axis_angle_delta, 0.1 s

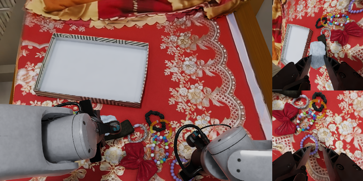R 286 -120 37, 22 12 -97, 49 -87 0, 29. L 379 123 113, 45 -15 -88, -89 -12 -44, 34. Camera 104 47 786, 49 -4 -87, -8 -100 0

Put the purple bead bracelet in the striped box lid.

right position: -0.3 -0.2 -0.8; rotation: 0.02 0.78 -0.62 0.6; gripper: 2.8
left position: 0.0 0.0 0.0; rotation: -0.67 0.58 -0.47 0.1; gripper: 3.3
